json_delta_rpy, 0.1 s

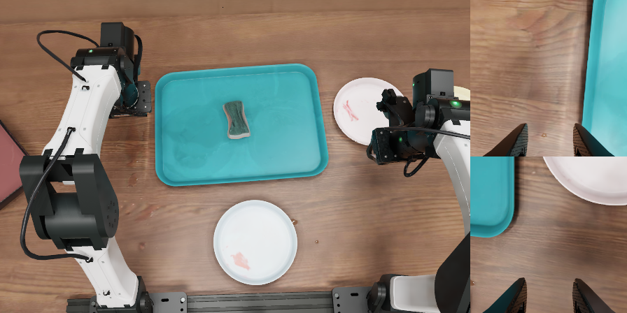R 298 -254 134, 13 20 -97, 10 -98 -19, 32. L 421 267 118, 15 11 -98, 7 -99 -11, 31. Camera 25 33 923, 33 1 -94, -3 -100 -2

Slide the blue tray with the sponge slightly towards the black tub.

{"left": {"position": {"x": -3.5, "y": 2.0, "z": 1.5}, "rotation": {"roll": 0.1, "pitch": 0.2, "yaw": 0.0}, "grip": 0.34}}
